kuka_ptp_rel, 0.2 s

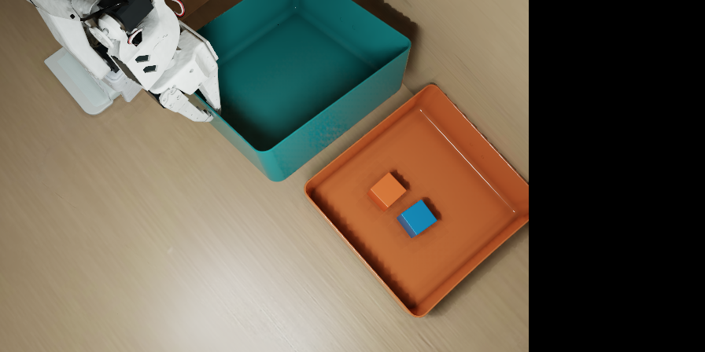R joints -11 -46 21 88 -97, 154 27 140, 46 6 -89, -5 100 4, 2. Camera 354 -59 806, -17 14 -98, 64 76 0

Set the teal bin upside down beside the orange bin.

PTP_REL {A1 4.22, A2 -3.41, A3 -2.22, A4 -0.95, A5 5.26}
GRIP(0.0)
